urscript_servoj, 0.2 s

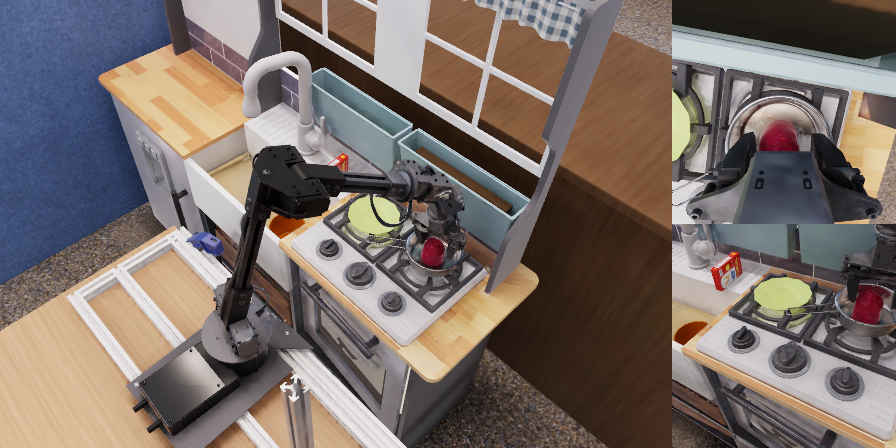R joints -15 16 12 6 48 -29, 358 -78 64, 20 1 -98, 19 -98 3, 49. Camera -178 -424 825, 43 49 -76, 75 -66 0
servoj([-0.2551, 0.2854, 0.2051, 0.1009, 0.8462, -0.5055])
rq_move(30)

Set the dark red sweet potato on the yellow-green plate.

servoj([-0.2542, 0.3096, 0.2294, 0.1006, 0.8138, -0.5132])
rq_move(56)
